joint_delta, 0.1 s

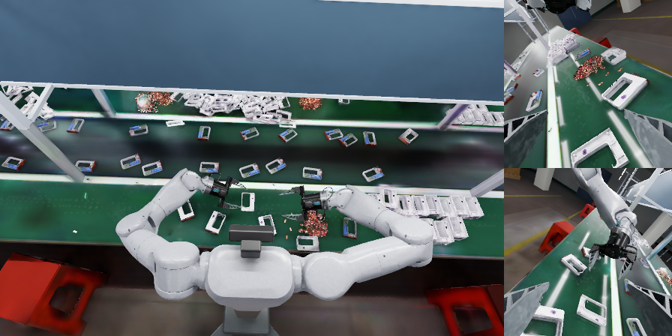R joints 13 -18 -51 -100 42 -50 36, 316 -132 224, 0 96 -30, 87 15 47, 82. L joints 48 -44 -27 -78 -24 -33 -58, 386 40 132, -9 -91 -40, -84 29 -46, 82. Camera -147 10 1258, 52 -1 -85, 3 -100 3

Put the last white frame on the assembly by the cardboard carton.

R500500500500500500500501 L408397589532625506448501
